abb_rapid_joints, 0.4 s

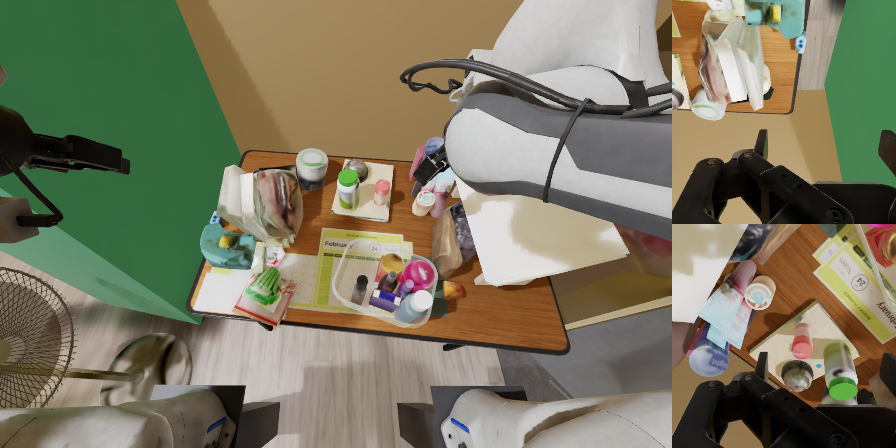R joints 16 -27 -2 -148 -2 137 -23, 442 -198 295, 25 6 -97, -59 80 -10, 88. L joints 1 -63 7 -160 2 126 6, 351 349 409, 50 -1 -87, 4 100 1, 87. Camera 75 -3 708, 51 1 -86, 0 -100 -1
T_ROB_R: MoveAbsJ [15.9,-26.8,-2.5,-148.4,-2.4,137.0,-23.2], vmax, fine, tool0;
T_ROB_R: g_MoveTo 87.6;
T_ROB_L: MoveAbsJ [1.4,-63.5,6.8,-159.6,2.2,126.1,6.3], vmax, fine, tool0;
T_ROB_L: g_MoveTo 87.5;

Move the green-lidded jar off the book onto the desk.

T_ROB_R: MoveAbsJ [20.0,-12.7,-2.2,-137.8,-0.5,136.3,-30.9], vmax, fine, tool0;
